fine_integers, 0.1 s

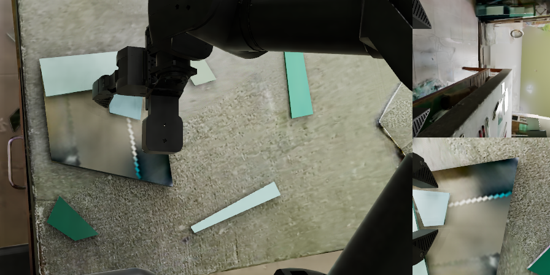R 366 -170 39, -1 0 -100, 11 99 0, 64. L 584 235 75, 94 -14 -30, -15 -99 1, 108. Camera 158 -1 845, 16 -34 -93, -13 -94 33
36558,-16994,3871,-1702,-31312,21,6354,58357,23482,7506,24533,-1702,17940,10780

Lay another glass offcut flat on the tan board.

35733,-16534,6063,-1194,-31423,53,6225,58357,23483,7507,24533,-1702,17940,10780
